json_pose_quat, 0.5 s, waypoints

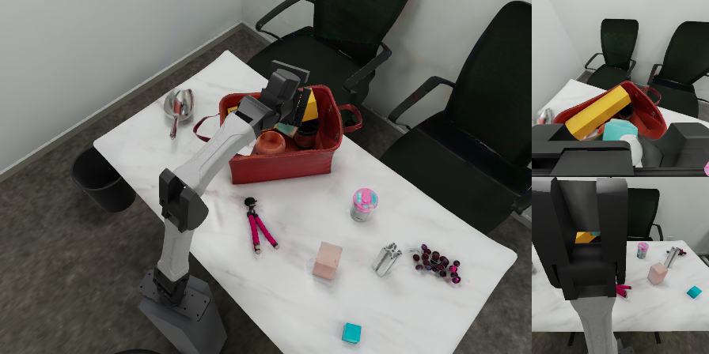R 507 -108 287, 83 4 -56, 4 -100 -3, 56. Camera -206 -383 1181, 48 23 -85, 43 -90 0
{"arm": {"position": [0.507, -0.108, 0.287], "rotation": [0.020, -0.882, -0.010, -0.471], "gripper": 0.056}}

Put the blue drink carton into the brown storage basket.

{"arm": {"position": [0.522, -0.128, 0.298], "rotation": [0.036, -0.867, -0.054, -0.494], "gripper": 0.015}}
